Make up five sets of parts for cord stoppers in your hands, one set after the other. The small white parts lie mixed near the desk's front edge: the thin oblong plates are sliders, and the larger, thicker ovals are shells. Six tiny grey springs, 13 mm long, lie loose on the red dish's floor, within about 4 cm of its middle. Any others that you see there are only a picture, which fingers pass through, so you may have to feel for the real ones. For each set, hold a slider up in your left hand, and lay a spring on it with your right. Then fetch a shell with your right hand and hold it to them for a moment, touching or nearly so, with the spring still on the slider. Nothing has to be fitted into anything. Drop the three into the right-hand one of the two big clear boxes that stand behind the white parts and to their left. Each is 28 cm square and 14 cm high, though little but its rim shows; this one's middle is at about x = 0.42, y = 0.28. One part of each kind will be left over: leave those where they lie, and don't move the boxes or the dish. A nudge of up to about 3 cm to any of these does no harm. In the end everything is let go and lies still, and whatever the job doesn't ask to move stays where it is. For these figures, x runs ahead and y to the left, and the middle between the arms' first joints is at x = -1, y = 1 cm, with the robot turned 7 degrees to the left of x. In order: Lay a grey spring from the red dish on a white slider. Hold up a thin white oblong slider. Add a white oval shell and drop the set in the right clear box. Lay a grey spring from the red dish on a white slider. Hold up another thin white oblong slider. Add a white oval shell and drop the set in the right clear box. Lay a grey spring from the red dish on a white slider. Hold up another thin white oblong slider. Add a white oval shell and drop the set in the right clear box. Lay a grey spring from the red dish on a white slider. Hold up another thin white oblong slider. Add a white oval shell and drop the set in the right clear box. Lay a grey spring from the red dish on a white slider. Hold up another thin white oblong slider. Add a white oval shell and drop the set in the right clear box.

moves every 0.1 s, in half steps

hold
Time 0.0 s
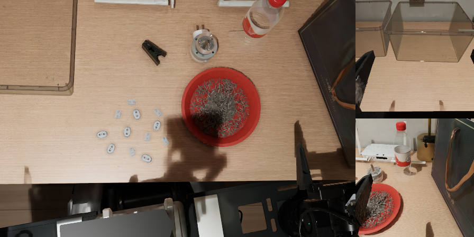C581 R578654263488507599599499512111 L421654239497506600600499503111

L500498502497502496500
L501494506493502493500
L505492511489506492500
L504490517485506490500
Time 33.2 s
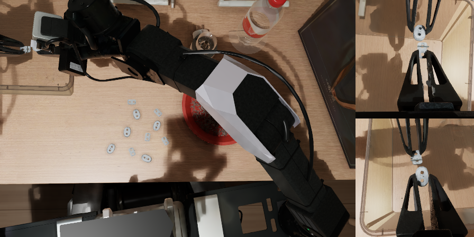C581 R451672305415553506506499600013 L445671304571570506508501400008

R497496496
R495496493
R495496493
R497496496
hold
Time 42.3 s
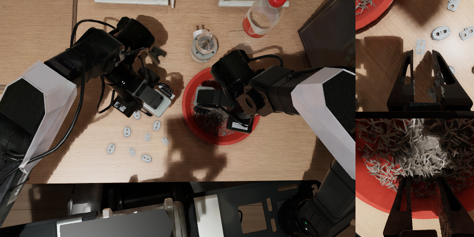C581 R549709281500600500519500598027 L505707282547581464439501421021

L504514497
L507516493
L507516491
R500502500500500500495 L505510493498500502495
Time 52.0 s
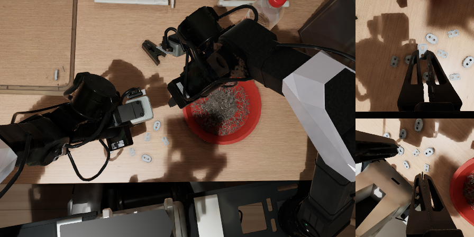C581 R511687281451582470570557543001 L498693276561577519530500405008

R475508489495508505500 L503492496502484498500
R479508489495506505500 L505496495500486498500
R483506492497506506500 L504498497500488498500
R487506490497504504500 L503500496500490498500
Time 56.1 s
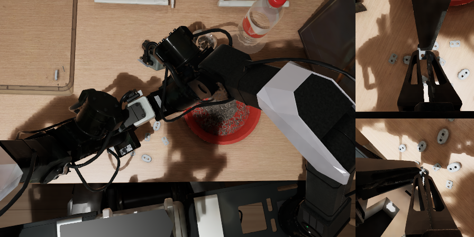C581 R500691276446579470569562538002 L499692276558575531547500412008

R512486504 L496494499500504500500
R516478504 L492488497500506500500
R521474495508496499500 L480478495500508502500
R524474485517490496500 L472468496502512500500
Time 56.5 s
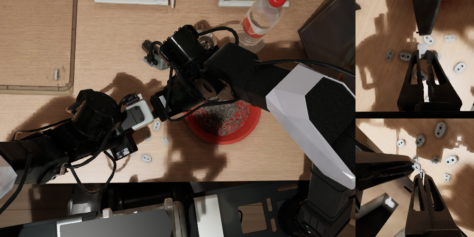C581 R503689276447580470569561539002 L498692274558576528543500410008

R520488470523482493506 L454458500502512498500
R512502457527476492506 L437454502502508498500
R504512454529476492507 L425458506502506498500
R502514456527476494505 L421460506502506498500
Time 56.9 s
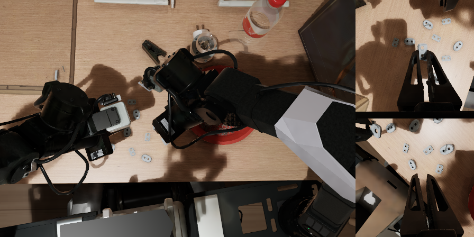C581 R506690269457588481566545560009 L488684272562576521532500405008

R502508470519484496500 L438472510
R500510472518486498505 L438474510502502500500
R498514469525482497505 L431476505502508500500
R500512472518484498500 L438482508
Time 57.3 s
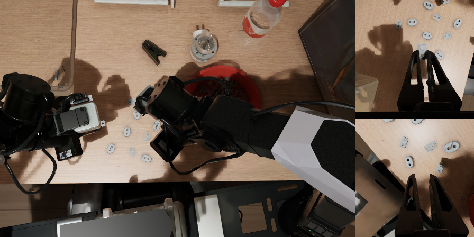C581 R506693263462592489560534573014 L477681272563576517527499404008

R500514472518486500506 L436478514502500500500
R497520473526484501505 L429478507502506500500
R498516471518486500500 L438482510502502500500
R497518473518486500500 L436480512502500500500
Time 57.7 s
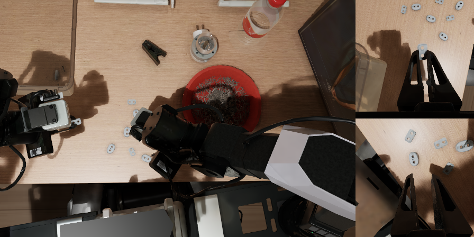C581 R505697259462593499553522582019 L466677272564576513521500402008

R495522479524486501500 L430478507500506500500
R497522477518488500500 L440482510
R497524479516488502500 L444482513502498500500
R493526489518488502500 L451482506502504500500
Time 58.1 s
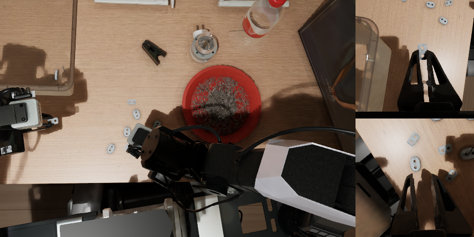C581 R503701256460591510547511588019 L457674272565576510515500401008

R496526487516488500500 L453482508500502500500
R497518490510492499500 L467486508
R497516494508494501500 L471488506500500500500
R494514499508496503500 L475488503500504500500
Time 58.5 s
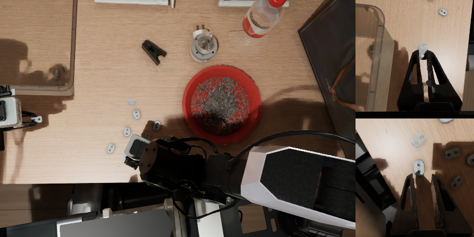C581 R502704255458590515542504590019 L451671272565575509512501401008

R498516498506496501500 L479488505
R498514498506496501500 L481492504498502500500
R498512498506496501500 L484492502
R498512500 L488490502500502500500
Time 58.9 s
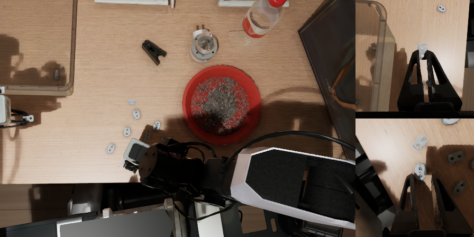C581 R501707255457589518541501591019 L448669272565576507509501400008

R496510499 L490488503500504500500
R496508501 L492490503
R498504502 L494496503
hold
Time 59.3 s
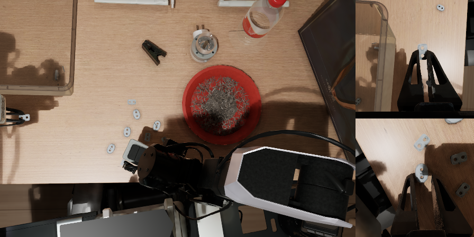C581 R501708255458589518540501592019 L447667273565576505508500400008

hold
hold
R502494500
R504492501
R507484505499508496500
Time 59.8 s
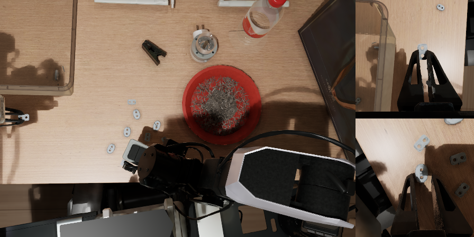C581 R502708255459589518541501591019 L447667273565576505508500400008

R509478509495514489500
R505474523492524485500
R501472534488530482500
R499478540487530480495
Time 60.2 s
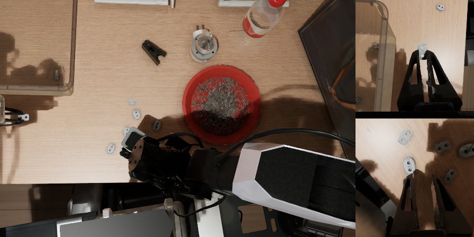C581 R504704258474595517555501584018 L447667273565576506508500400008

R498482546487532480495
R500492546484532482493
R500496546484532482495
R498500542484530484500
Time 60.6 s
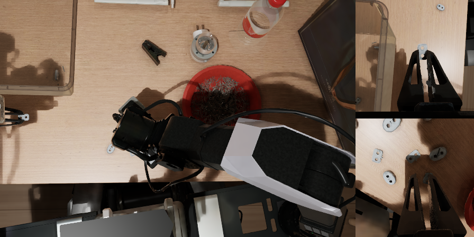C581 R505702267490599511572499570011 L447667273565576506508500400008

R497502536483524488500
R498502530485520490500
R499506524491516493500
R498508516493512495500
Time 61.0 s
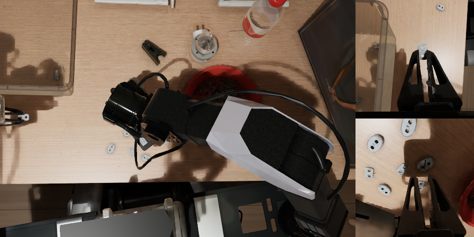C581 R505703272498600504580500560011 L447667273565576506508500400008

R500510512493510495500
R500510512493510495500
R501506508496508497500
R499508504
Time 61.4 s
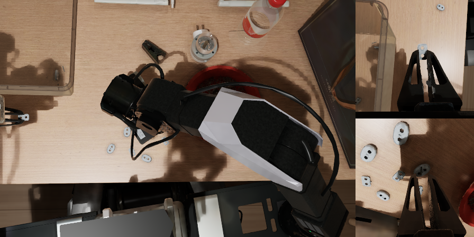C581 R505705274501600500583499556011 L447667273565576506508500400008

R500510502
R500508502
R502504500
hold
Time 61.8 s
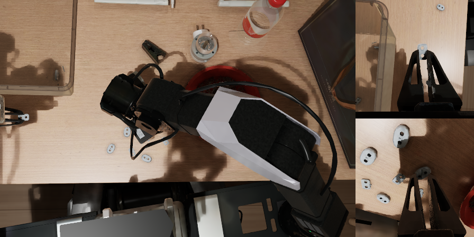C581 R505706274501600500583499556011 L447667273565576506508500400008

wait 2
R504506499
R504510497
R503510496
R500510498
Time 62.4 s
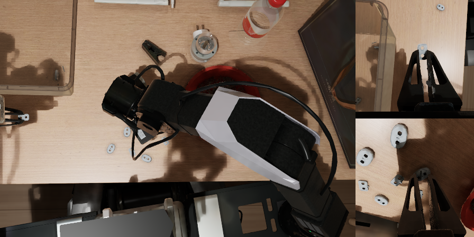C581 R505707274501600500583499555011 L447667273565576506508500400008

R500510498
R500510498
R500510498
R500510500
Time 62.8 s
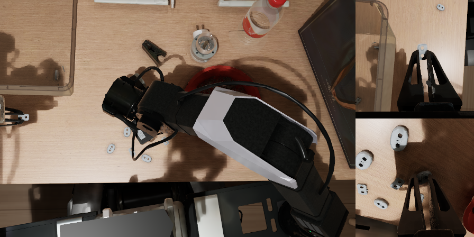C581 R505709274501600500583499555011 L447667273565576506508500400008

R502510500
R500500500
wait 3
R500502500500500500495
R500504500500500500495
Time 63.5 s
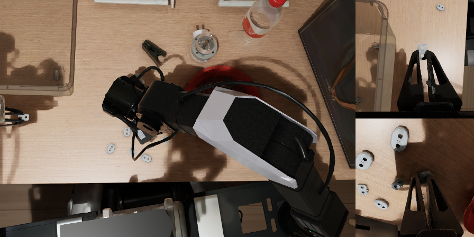C581 R505709274500600500583500555006 L447667273565576506508500400008

R500504500500500500495
hold
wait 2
R502490500
R502476500
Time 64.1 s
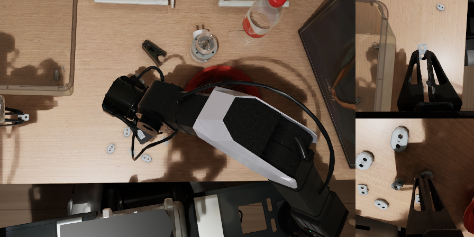C581 R505709273501600500583499555001 L447667273565576506508500400008

R500478500
R496484501
R494488501
R496490501
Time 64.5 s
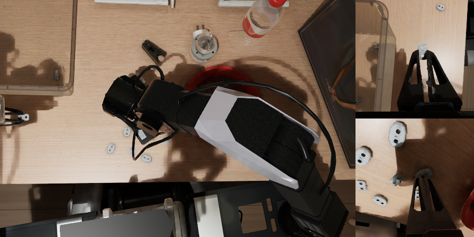C581 R506708273501600500583499555001 L447667273565576506508500400008

R496490501
R498492502
R498496502
hold
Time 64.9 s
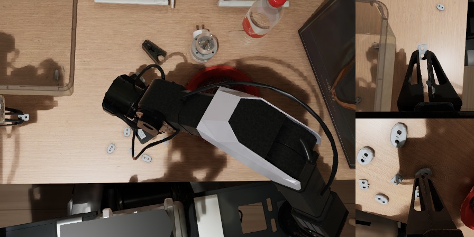C581 R505707274501600500583499555001 L447667273565576506508500400008

hold
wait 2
R500494500 L502490498
R500490500 L506480497
R500478500495500507500 L531488498502498500500
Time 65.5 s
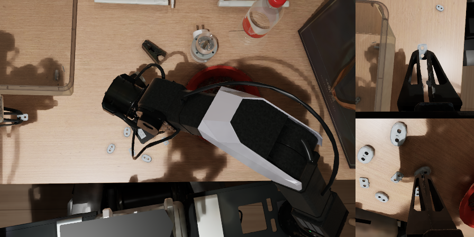C581 R505706274501600500583499555001 L447666273565576505508500400008

R500470502492502515500 L553500499502492500500
R503464504489504521500 L571516493502494500500
R507464507487504520500 L578526490502494500500
R507468507487502519500 L574526490502496500500
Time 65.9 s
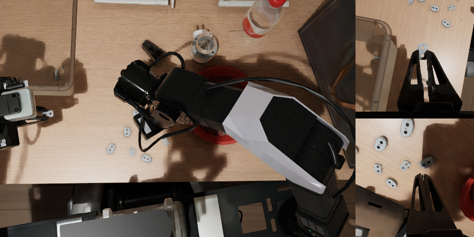C581 R505698274486599491583516553001 L458670274564576513520500402008

R507470507487504520500 L574530490502496498500
R509468507487504520500 L576532492502494498500
R511470510489504519500 L572534489500496500500
R512472514489504521500 L572538487498496500500
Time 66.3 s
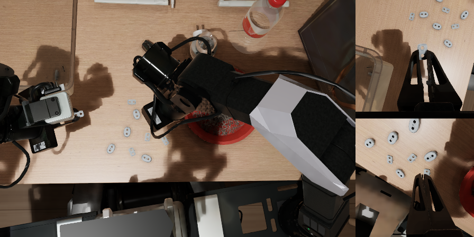C581 R506692275472594483581533549001 L471675275563575520528502404008

R516472516487502522500 L574542490498494500500
R517476520489504519500 L570542489498494500500
R513482522489506519500 L572544489498494502500
R512486520487504520500 L572544489498494502500
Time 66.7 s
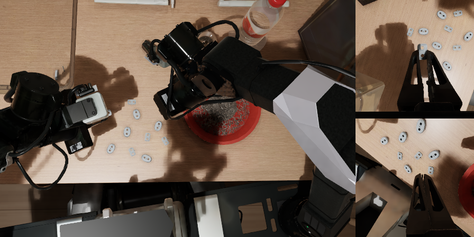C581 R508687278458587476576549544001 L483681276561575526536502407008

R511492522487504519500 L568544489496496501500
R508498515493502509500 L544532488
R496506503495502507500 L536528491498498502500
R487510494495500507500 L534524499500492500500
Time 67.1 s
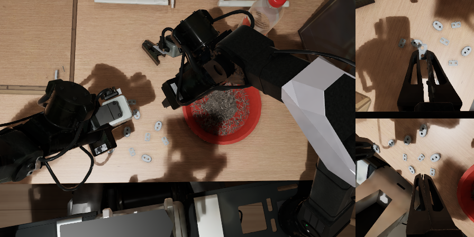C581 R508686281450582473572557540001 L491687276560575527541501409008

R487512492495500507500 L535522495500494500500
R491512491495500505500 L531522492498496502500
R493512493496500503500 L525518493
R495510493 L519512496
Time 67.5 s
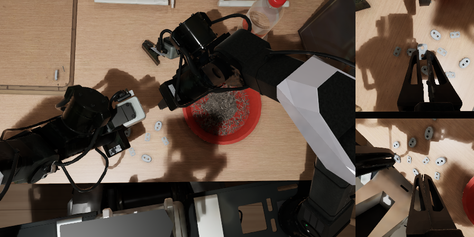C581 R506688280447580471570561538001 L495690275559576529543501410008

R495508495 L516512498500498500500
R495508493 L514510502500494500500
R493508493 L516512500
R493508493 L516512500500496500500
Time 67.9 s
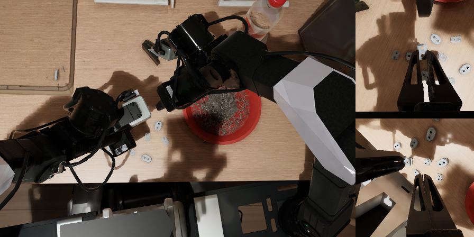C581 R505688280446579471570561538001 L497691276558576530546501411008

R495508495 L512510500
R499508496 L508506497
R500506498 L504502497
R500506498 L504498499
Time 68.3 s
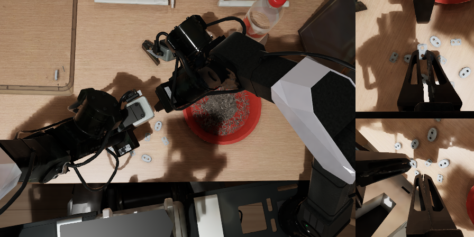C581 R505688279446579471569561538001 L498693276557576531547501412008

R500504498
R500504498
R500504498
hold
hold
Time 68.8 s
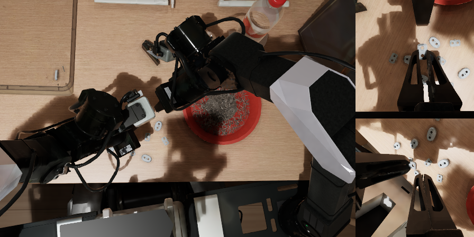C581 R505689279447579471570561538001 L499692276558576531547501412008

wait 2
R493504495500506502500
R485508492502512502500
R485508488502510500500
R487504490502508500500
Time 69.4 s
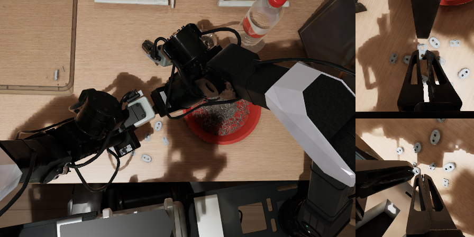C581 R502691278444579474572562533001 L499692276558576531547501412008

R489502494502508502500
R489504494502508502500
R489504494502510500500
R491502493502508500500
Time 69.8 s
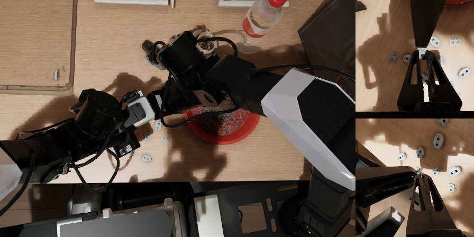C581 R500692277443579478574561528001 L499693276557576531547501412008

R497498496
R498496498
hold
hold
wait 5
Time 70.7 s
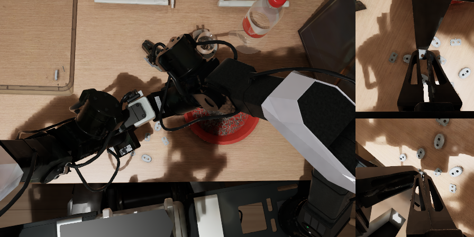C581 R500692277442579479574561528001 L499693276557576531547501412008

R500500500500500500507
R500500500500500500507
R500500500500500500506
hold
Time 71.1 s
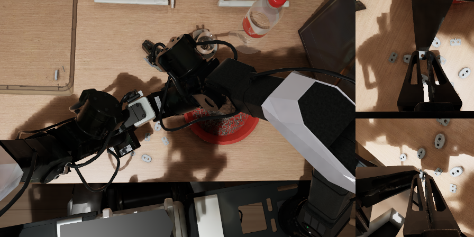C581 R500692276442579479574561528005 L499693276557576531547501412008

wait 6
R504498501
R506494503
R510486503 L496496497
R514480502 L492490497500504500500
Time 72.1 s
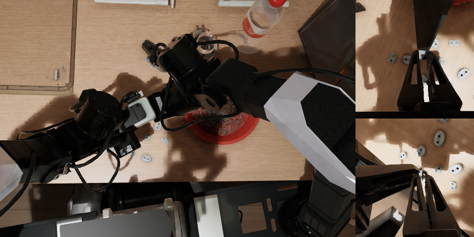C581 R501691276443579479574561528005 L499692276558575531546501411008

R521476493506492497500 L480482495500508500500
R524476487513486496500 L473476494500510500500
R519486476519482490500 L456468498500510500500
R514498468524476489500 L444464497500510502500
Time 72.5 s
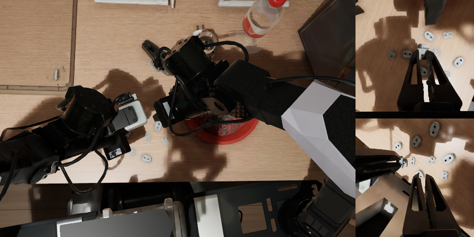C581 R505688275447583481574556538005 L496688274561575525538500408008

R508510457524472489505 L431464501500506502500
R506516456526474489505 L425464502502506500500
R502518458525476491507 L419468503502506500500
R500518458525476493505 L415470505500506500500
